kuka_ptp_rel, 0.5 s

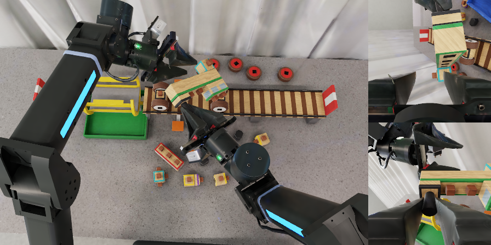R joints 29 104 31 71 -11 -151, 379 -1 282, 76 64 -5, 54 -68 -49, 16. L joints -12 133 119 -51 57 -28, 476 -3 298, 4 -87 -48, -2 48 -87, 46. Camera 150 3 845, 33 1 -94, -1 -100 -1

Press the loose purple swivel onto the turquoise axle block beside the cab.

R: PTP_REL {A1 0.38, A2 2.77, A3 0.71, A4 4.36, A5 1.05, A6 -1.56}
R: GRIP(0.0)
L: PTP_REL {A1 -0.97, A2 0.57, A3 -1.12, A4 3.21, A5 -0.48, A6 -3.15}
L: GRIP(46.9)
